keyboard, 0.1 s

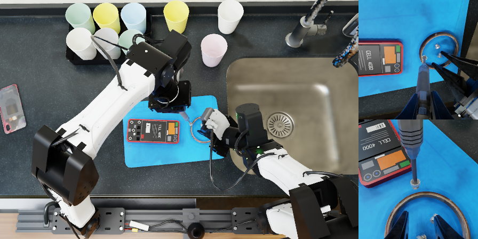R 61 851 197, -69 64 34, 45 2 89, 25. L -8 746 232, 30 95 -13, 95 -30 -1, 14. Camera 887, -1 96 26, 100 1 0

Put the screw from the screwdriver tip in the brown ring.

R> w1 L> d2 f3 s1 e1 x14
